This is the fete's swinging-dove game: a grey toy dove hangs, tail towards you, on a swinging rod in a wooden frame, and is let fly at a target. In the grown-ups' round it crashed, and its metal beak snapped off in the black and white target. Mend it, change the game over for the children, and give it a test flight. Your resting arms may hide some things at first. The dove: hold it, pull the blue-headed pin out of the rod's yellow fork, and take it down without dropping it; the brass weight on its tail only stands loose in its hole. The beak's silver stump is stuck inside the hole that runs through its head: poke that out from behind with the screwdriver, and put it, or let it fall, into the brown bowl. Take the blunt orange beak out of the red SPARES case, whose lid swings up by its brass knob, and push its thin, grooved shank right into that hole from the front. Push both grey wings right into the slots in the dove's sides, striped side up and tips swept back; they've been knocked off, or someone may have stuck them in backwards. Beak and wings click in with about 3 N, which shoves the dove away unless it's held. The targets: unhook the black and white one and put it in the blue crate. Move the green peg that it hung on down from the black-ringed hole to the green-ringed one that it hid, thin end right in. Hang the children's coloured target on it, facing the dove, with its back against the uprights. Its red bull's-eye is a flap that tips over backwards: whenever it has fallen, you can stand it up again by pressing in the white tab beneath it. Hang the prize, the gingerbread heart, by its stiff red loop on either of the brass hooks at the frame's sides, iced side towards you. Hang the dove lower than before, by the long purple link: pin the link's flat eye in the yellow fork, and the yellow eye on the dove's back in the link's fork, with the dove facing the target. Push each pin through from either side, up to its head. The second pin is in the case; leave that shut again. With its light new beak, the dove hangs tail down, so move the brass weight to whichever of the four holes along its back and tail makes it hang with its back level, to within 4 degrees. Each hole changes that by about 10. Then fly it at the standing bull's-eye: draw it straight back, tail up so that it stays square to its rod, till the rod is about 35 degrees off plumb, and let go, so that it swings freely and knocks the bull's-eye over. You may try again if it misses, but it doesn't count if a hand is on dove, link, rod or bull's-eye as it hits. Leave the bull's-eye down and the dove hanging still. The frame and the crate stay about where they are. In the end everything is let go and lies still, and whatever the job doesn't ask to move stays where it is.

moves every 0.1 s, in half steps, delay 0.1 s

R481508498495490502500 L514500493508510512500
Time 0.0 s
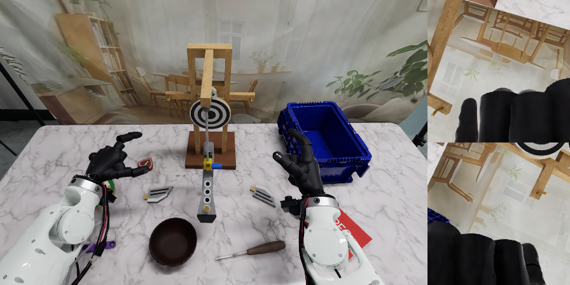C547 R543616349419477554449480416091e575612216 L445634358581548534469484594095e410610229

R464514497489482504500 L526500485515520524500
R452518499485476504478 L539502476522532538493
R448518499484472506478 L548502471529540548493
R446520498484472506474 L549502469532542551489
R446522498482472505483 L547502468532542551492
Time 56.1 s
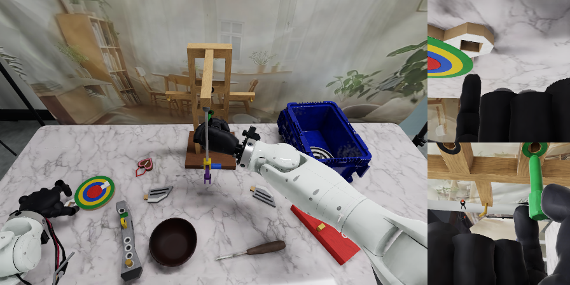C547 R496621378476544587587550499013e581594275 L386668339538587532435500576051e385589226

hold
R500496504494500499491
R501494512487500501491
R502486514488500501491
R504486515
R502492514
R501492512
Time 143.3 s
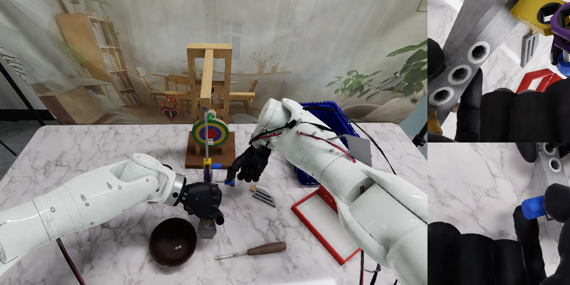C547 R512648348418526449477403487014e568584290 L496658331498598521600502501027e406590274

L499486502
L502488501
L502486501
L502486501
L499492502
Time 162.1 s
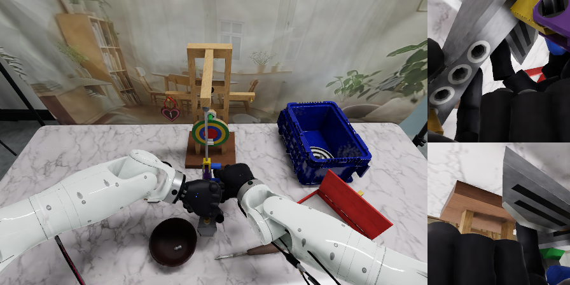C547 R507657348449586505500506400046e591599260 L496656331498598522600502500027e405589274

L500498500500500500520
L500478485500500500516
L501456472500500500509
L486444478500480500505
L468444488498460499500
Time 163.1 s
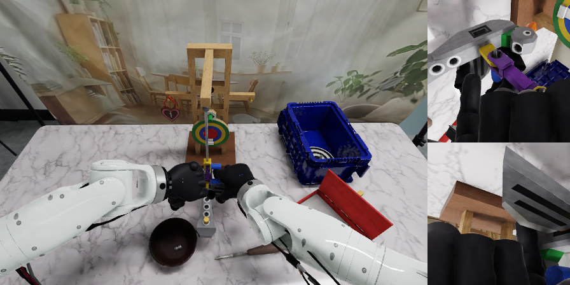C547 R507658348449586505500506400046e591599260 L483640334487598518581500559051e394592257

L446518518497428497505
L450532519498428495507
L451542522497428497506
L448556523495428496506
L447566525495428496500
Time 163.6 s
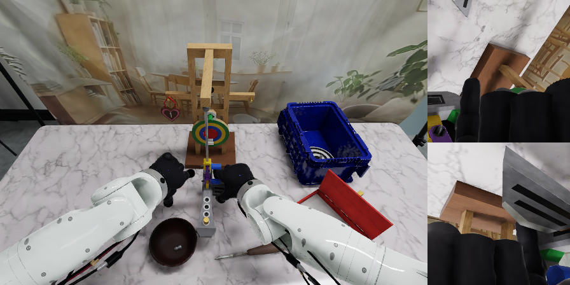C547 R507657348449586505500506400046e591599260 L468645342481598507524498597061e400600251

L444580523495428498500
L445588521497428497500
L456580515496442498500
L468568508495458498500
L483534503498480499500
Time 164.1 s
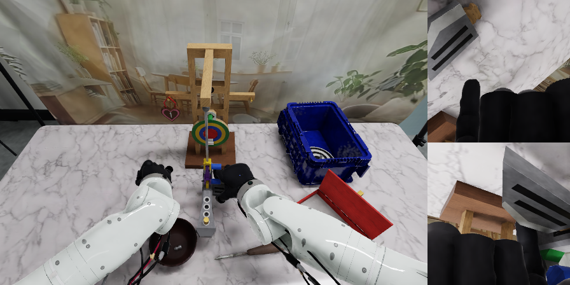C547 R507657348449586505500506400046e591599260 L454663349484599495465499594063e416609252

L494512499
hold
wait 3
L499512502
L498522505
L498526505
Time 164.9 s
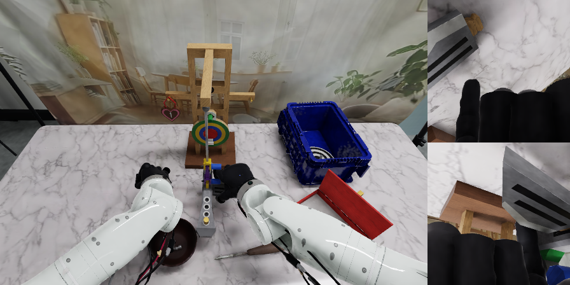C547 R507657348449586505500506400046e591599260 L452667350484598494460499592063e419610253

L498518504
L498516504499500497493
L498518505499502497493
L496522505
L496520505
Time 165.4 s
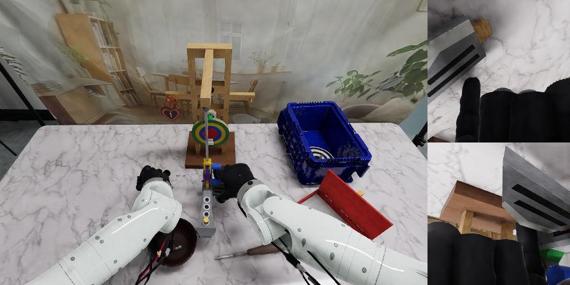C547 R507657348449586505500506400046e591599260 L452672351485599494461500592059e420611253

L498512504
L499504502
L498504499
L499502497
L499502497
L500500500
hold
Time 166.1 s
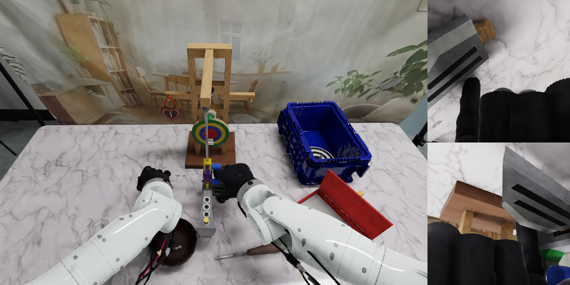C547 R507657348449586505500506400046e591599260 L452673352485599494461500592059e421611254

hold
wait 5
L499500497500500500488
L499500497500500500488
L499500497500500500460
L497502497500500500460
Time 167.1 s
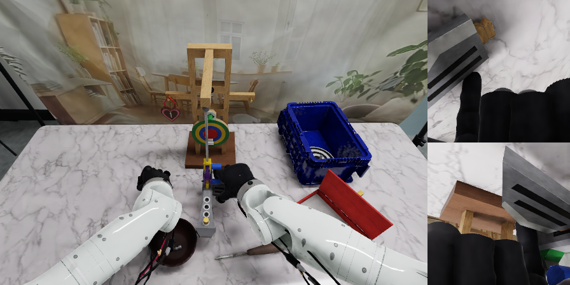C547 R507657348449586505500506400046e591599260 L452673352485599493461500592045e421611254

L496502498500500500460
L498502499500500500460
L498502499500500500460
hold
L498484499
L498466499
L491450490502508501490
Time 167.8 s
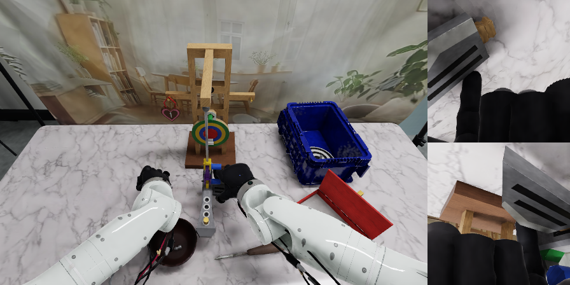C547 R507657348449586505500506400046e591599260 L452672351485599493461501592044e419610253

L483444479503516499490
L463470444500536500490
L449492418502554501490
L444506409501560503490
L450506414498560504490
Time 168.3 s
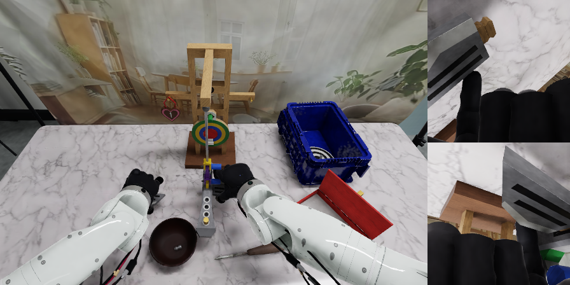C547 R507657348449586505500506400046e591599260 L446664340485599499492499600044e400602242

L459504425500560504490
L465504432501560503490
L472506439499560502490
L478506446498560504490
L483506451500560504490
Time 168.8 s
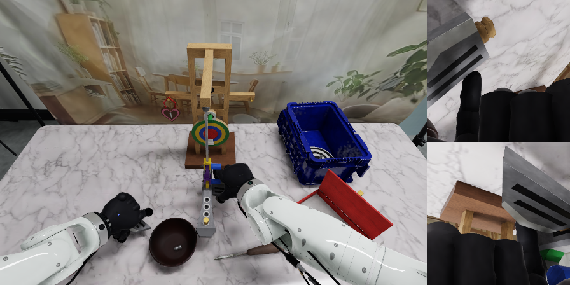C547 R507657348449586505500506400046e591599260 L440664322487599509547499588044e380582233

L486506457501560503490
L488504462501560503490
L490504467501560503490
L495504472501560503490
L496504474500558500490
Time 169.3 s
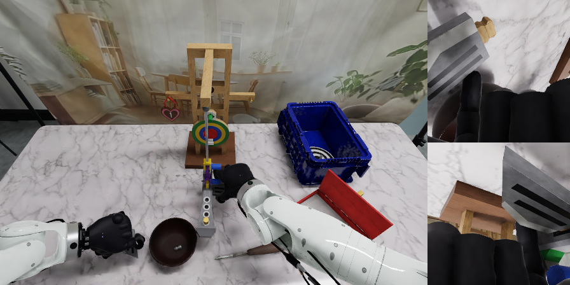C547 R507657348449586505500506400046e591599260 L439666310493599515588499547044e376574235

L501502472500558500490
L501502472502560501490
L501500472502560501490
L498502471500558500490
L497504468501554498490
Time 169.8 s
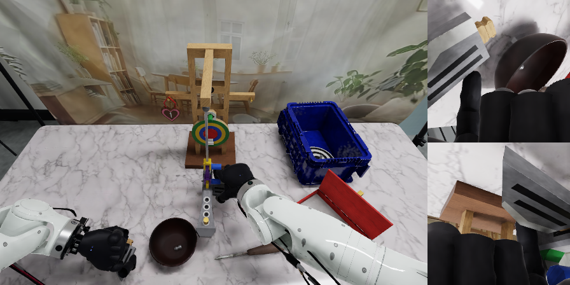C547 R507657348449586505500506400046e591599260 L439666301502599517600500492044e379577243

L496506470503550499490
L497516481502530501490
L502526496500512500490
L499532497
L500532500
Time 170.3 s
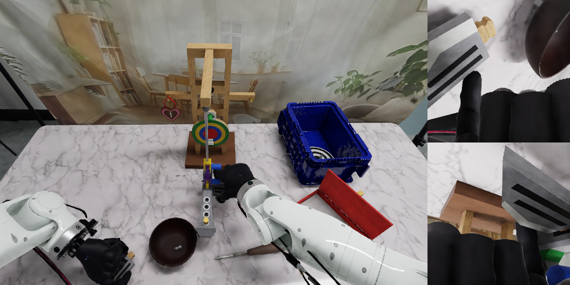C547 R507657348449586505500506400046e591599260 L438670295507598516593499463044e382581248

L500520500
L500506500
L500504500
L500504500
L500504500
L500504500
L500504500
L498504499
L499502497
L499500497
L498498499500500500514
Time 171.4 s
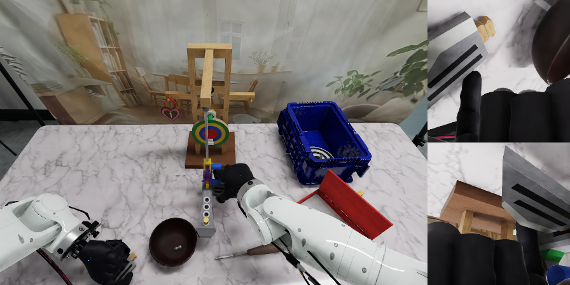C547 R507657348449586505500506400046e591599260 L438673295507598516593499463043e383582249

L498496499500500500505
L498480495500500500515
L497464492500500500514e477462497
L493448486499492497507e469448486
L488438482497486497500
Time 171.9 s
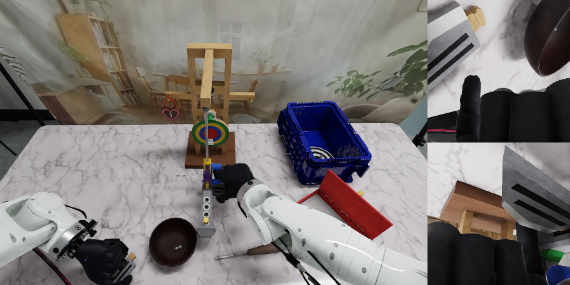C547 R507657348449586505500506400046e591599260 L438668294508598516594498465055e381578248

L491466485491460490500
L495496491488436482500
L489514484485430480500
L490516483483432479500
L494516484483432479500
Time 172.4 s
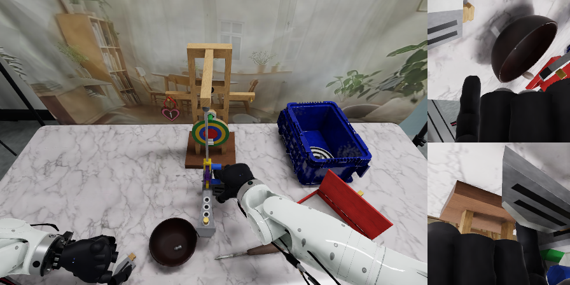C547 R507657348449586505500506400046e591599260 L437662294516598513597482514055e375569238

L497516483484432477500
L497514481484432477505
L499516478483432479505
L503514477483432479500
L504512480484432477500
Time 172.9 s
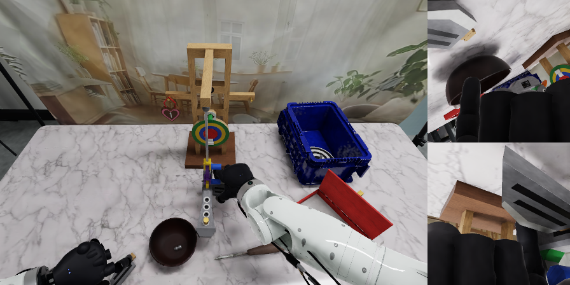C547 R507657348449586505500506400046e591599260 L436664294528595516562470573058e374568231

L508512482485432476500
L510512483485430476500
L512510483485430476505
L512508488485432474505
L512506492485432474500
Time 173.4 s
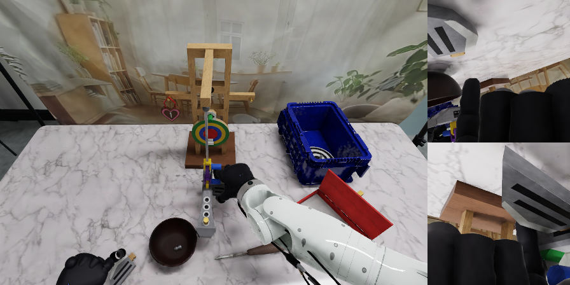C547 R507657348449586505500506400046e591599260 L435667292534591524496476597061e377574224

L511506494486430476500
L512504497487428475500e552564427
L511504496487428475500e567568418
L502504496489440480500
L504500500494456484500
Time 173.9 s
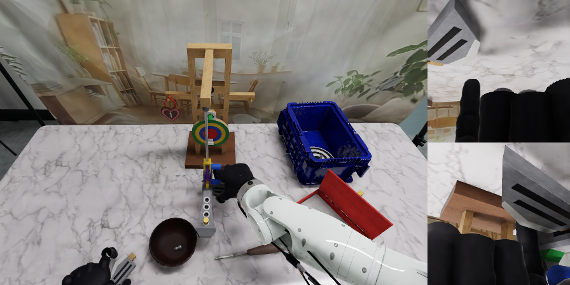C547 R507657348449586505500506400046e591599260 L436670291534587535435495576062e388588210

L502498501497476492500
L501498498499492497500e521508477
L496500498
hold
hold
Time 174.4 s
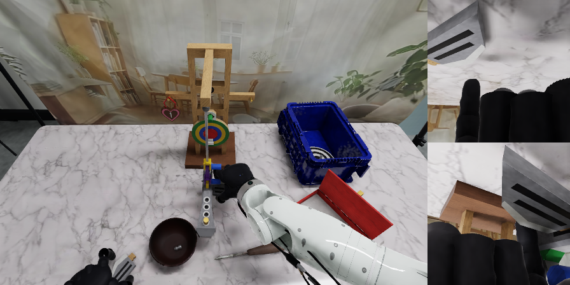C547 R507657348449586505500506400046e591599260 L437670291533586538425500566062e395593203

L498506505
L498516510502498501500
L500522511
L502516505
L499514506499498502494e519514491
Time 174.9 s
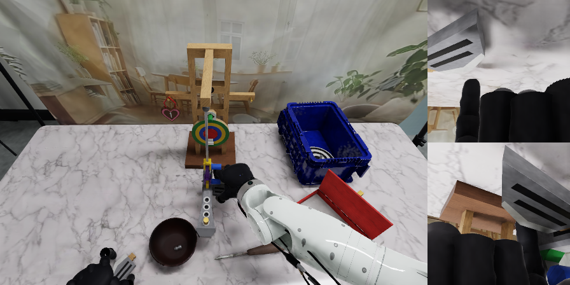C547 R507657348449586505500506400046e591599260 L436673292533586539424500565062e397595204

L500518509500498500494e525516489
L497522507500496500500
L498516505
L499506506
L499504502
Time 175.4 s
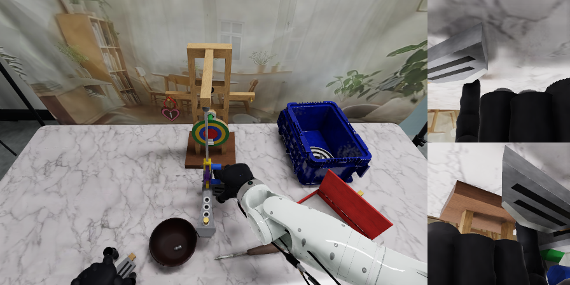C547 R507657348449586505500506400046e591599260 L436676294532586539423499564059e401598203

L498498499
L498496499
L500500500
L500500500
hold
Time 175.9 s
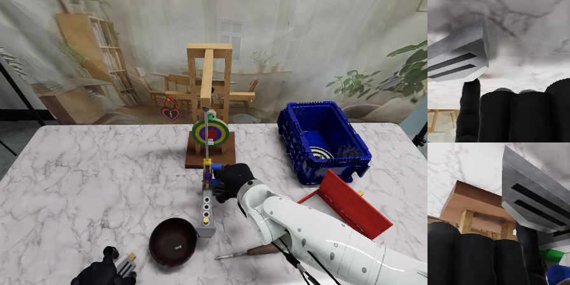C547 R507657348449586505500506400046e591599260 L436676294532586539423499564059e401598203

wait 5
L500498500500500500487
L500496500500498500487
L501498498500498500460
L501500498500500500460
L499500497500500500460
L498500499500500500460
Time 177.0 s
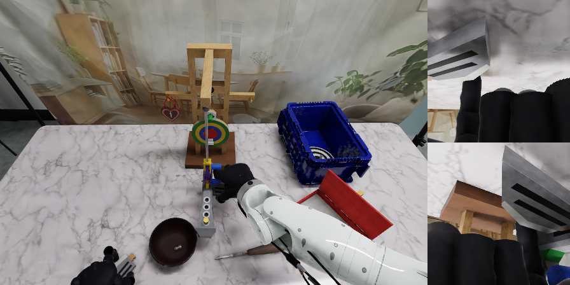C547 R507657348449586505500506400046e591599260 L437675294531586539422499563048e401598203

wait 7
L501484498
L501466498
L506448507500504500490
L510436513500506500490
L530440535501518498490
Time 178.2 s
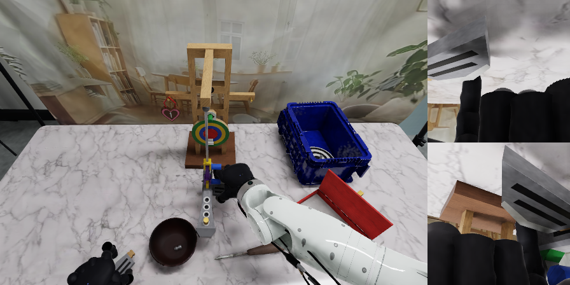C547 R507657348449586505500506400046e591599260 L438668295532587538425499566048e399596201

L550448555501530498490
L563456574504540500490e467504564
L568466578504542500490e482512560
L565482579503542499490
L564490583504542500490
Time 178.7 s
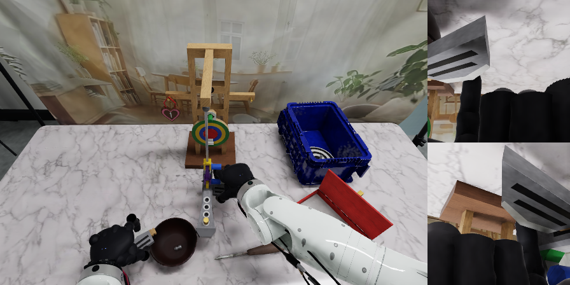C547 R507657348449586505500506400046e591599260 L452658309544586526448501585048e395596211

L562498582504542502490
L564502583504542502490
L565500586504542500490e523528571
L566500584504542500490e530528575
L551496573504532500490
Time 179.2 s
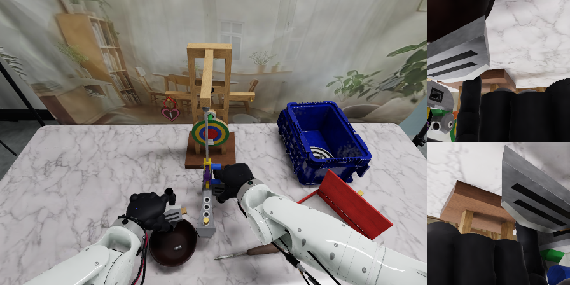C547 R507657348449586505500506400046e591599260 L470658328552585508486499599048e396601229

L538494558504524502490
L521496531502512501490
L507498514
hold
hold
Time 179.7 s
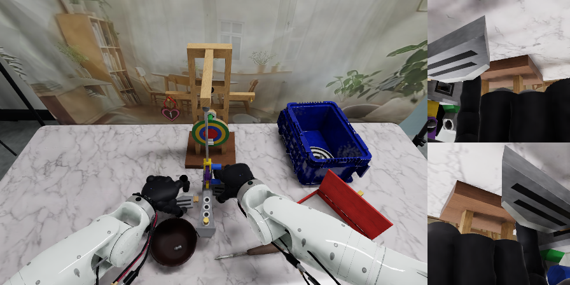C547 R507657348449586505500506400046e591599260 L476658337552585502500498600048e399603239

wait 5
L500498504
L501498512
L501498512
L501498512
L501500512
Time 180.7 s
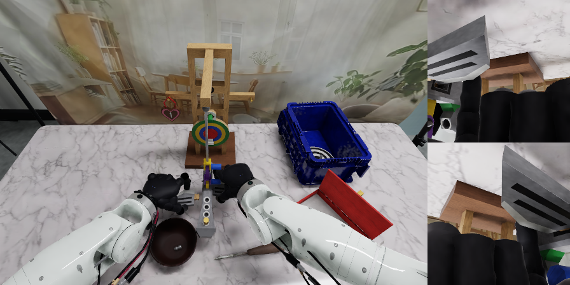C547 R507657348449586505500506400046e591599260 L477657339552585502500497600048e400604240

L502500510
L502500510
L501498512
L501498512
L501500512
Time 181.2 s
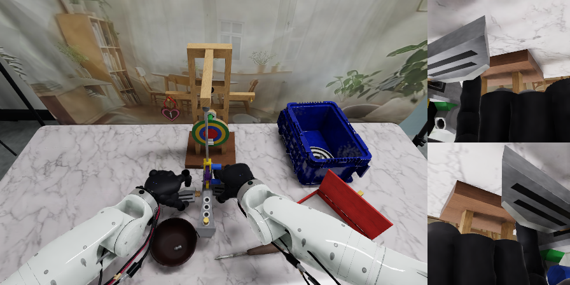C547 R507657348449586505500506400046e591599260 L478657342552585502500497600048e401604242

L501500512
L502500510
L502498510499498502490
L501500512
L501498512
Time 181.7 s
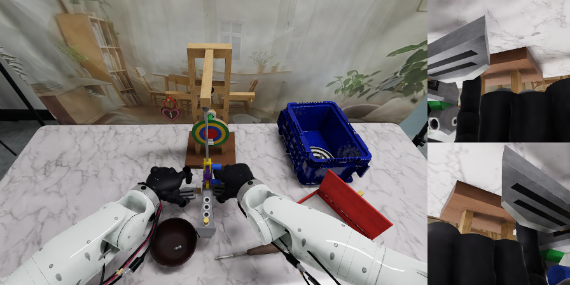C547 R507657348449586505500506400046e591599260 L478657345552586502500498600048e403605244

L501500512
L503498512
L502498510
L504500506
L506502501
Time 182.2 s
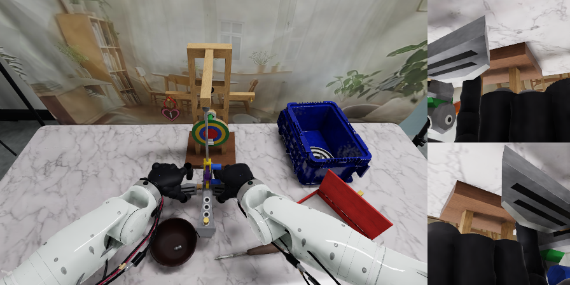C547 R507657348449586505500506400046e591599260 L479656348551586502500497600048e404605246

L507498499
L504494500
L505496504
L504502506
L504506502
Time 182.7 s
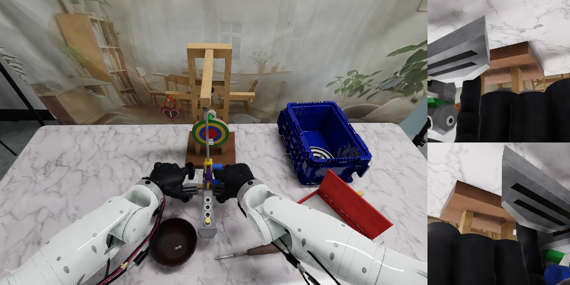C547 R507657348449586505500506400046e591599260 L480656348551586502500498600048e405605246

L503506497
L503502493
L504498491
L509498495
L511500500
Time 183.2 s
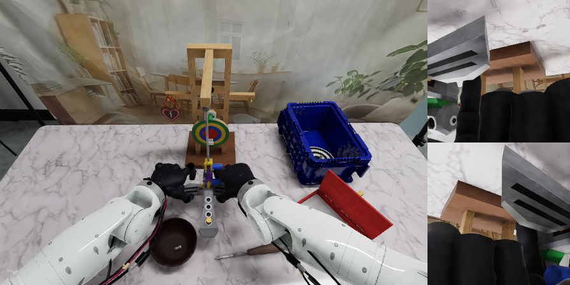C547 R507657348449586505500506400046e591599260 L481657348551586502500497600048e405606246

L510500502
L510500502
L513498499
L509498500
L508498501
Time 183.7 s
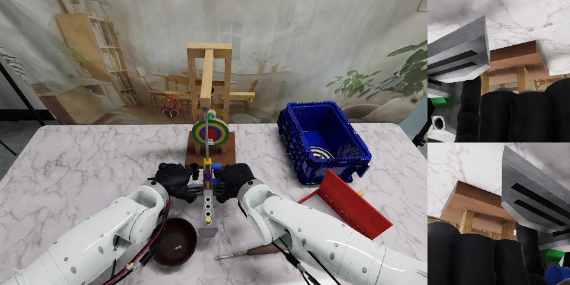C547 R507657348449586505500506400046e591599260 L483657348551586502500498600048e407606247

L511498500
L510498498
L508498497
L508498497
L508498497
L508498497
L508498497
L508498497
L508498497
L507498499
L505498498
L505498498500500500509
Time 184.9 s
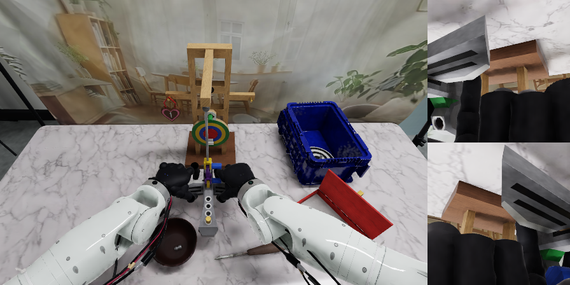C547 R507657349449586505499506400046e591599260 L484657348551586503499498600048e407607247

L503498499
L501498498500500500520
L500498500500500500520
L470478498500500500509
R505502502 L441460496
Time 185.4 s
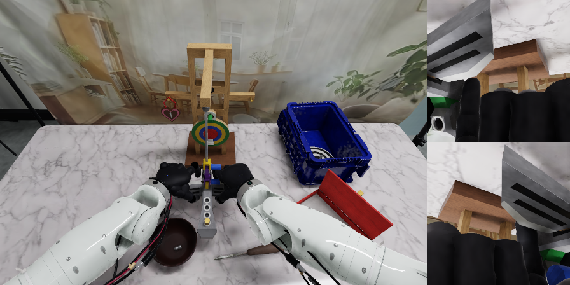C547 R506657348449586505500506400046e591599260 L483656348551586502499498600060e406606247

R505502502 L461450470501500494500
R505502502 L501450439500500489500
R505502502 L539460417498502484485
R505502502 L554468412499502482485
R504500502 L569482415499502478479
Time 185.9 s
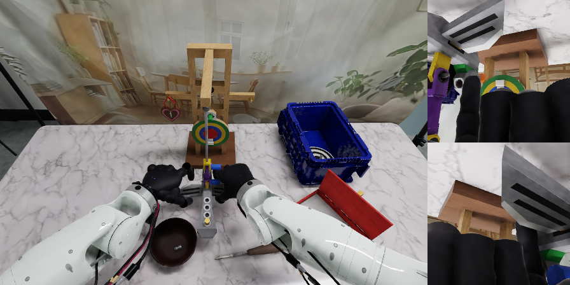C547 R506657348449586505500506400046e591599260 L482644336558581503499497600052e399603238

L576494418498502475485
L564498430496502479500
L549496443497502483500
L524496471498500490500
L508500488
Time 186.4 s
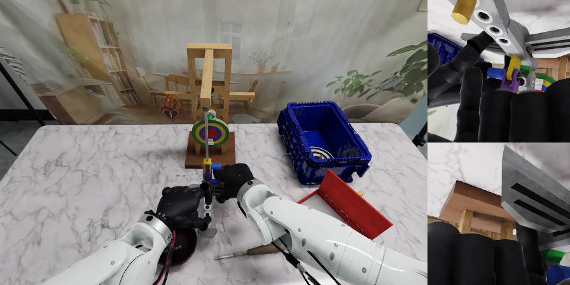C547 R507657348449586505500506400046e591599260 L497641320571570502500497600032e401605229

hold
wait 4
L500514500504500502500
L500528500507498503500
L502540496506500505496
L502540495505500504500
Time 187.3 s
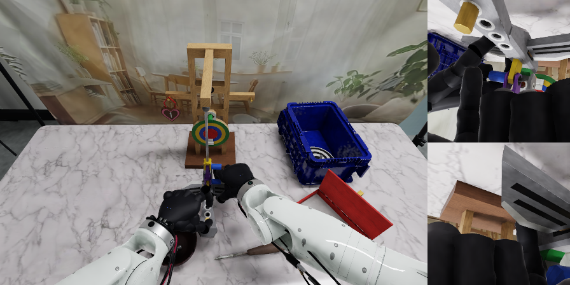C547 R507657348449586505500506400046e591599260 L497644320571570505499494600031e403606228

L502538496505500504500
L502538496506500505500
L502524496503500503473
L502512495499500502473
L500504500500500500491
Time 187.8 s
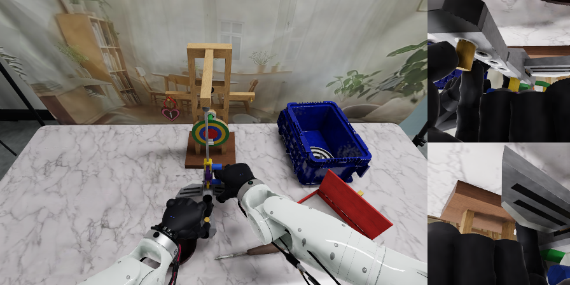C547 R507657348449586505500506400046e591599260 L497651319569572508499489599013e405608227

L500504500500500500491
L501504498500500500491
L499502497
L498502499
hold
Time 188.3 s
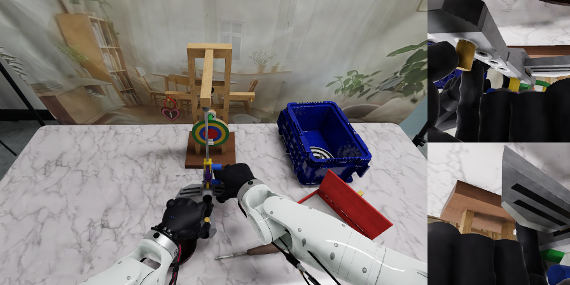C547 R507657348449586505500506400046e591599260 L498651319569571509499489599013e405608227

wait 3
L499496502493500501491
L499490502488500501491
L500490504493500501491
L500488504494500499491
L501486507489500500491
L499488506494500499491
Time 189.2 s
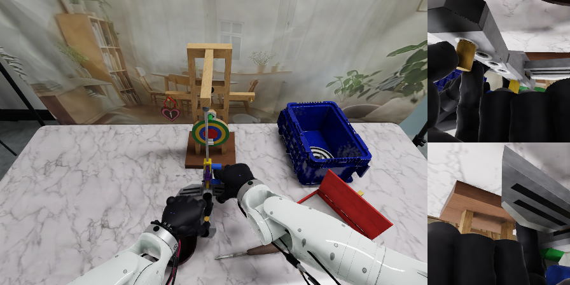C547 R507657348449586505500506400046e591599260 L497650320569572502499498600013e404607228

L500486504496500500491
L499484502494500499491
L501484503
L500486504
L502486505
